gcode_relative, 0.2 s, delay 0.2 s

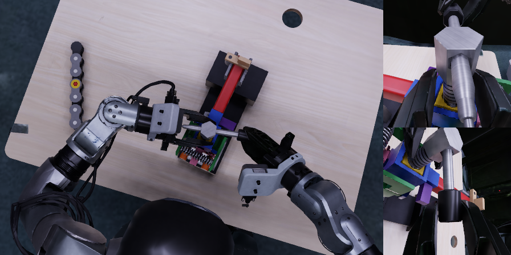R 261 -42 263, 42 78 -46, 68 6 73, 20. L 248 25 235, 15 -96 -22, -99 -15 -3, 31. Camera 112 11 1082, 16 5 -99, 32 -95 0

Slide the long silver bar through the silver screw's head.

T1 G91 G1 X0.0 Y0.8 Z1.8 A0.0 B-0.4 C0.1 S0.0
T2 G91 G1 X-1.1 Y6.7 Z1.4 A0.0 B-0.2 C0.1 S32.1
